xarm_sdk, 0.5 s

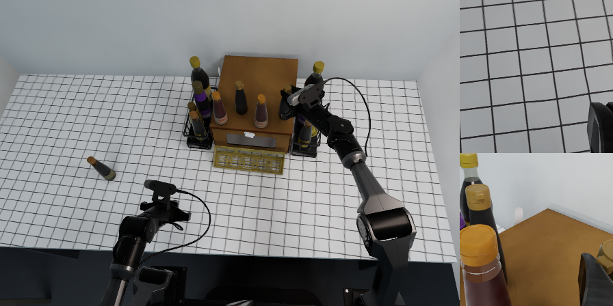R 562 -43 287, 76 62 -20, 63 -78 -1, 23. L 214 273 179, 52 -8 -85, -15 -99 0, 0. Camera -6 2 1029, 42 13 -90, 11 -99 -10
right.set_servo_cartesian([561.8, -43.4, 286.7, -176.5, -78.4, 35.6])
right.set_gripper_position(197)
left.set_servo_cartesian([214.5, 273.1, 179.0, -180.0, -31.6, -8.5])
left.set_gripper_position(0)

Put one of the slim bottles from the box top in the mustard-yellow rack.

right.set_servo_cartesian([479.8, -37.1, 305.6, -178.1, -80.7, 37.6])
right.set_gripper_position(0)
left.set_servo_cartesian([214.5, 272.8, 179.0, -180.0, -31.7, -8.5])
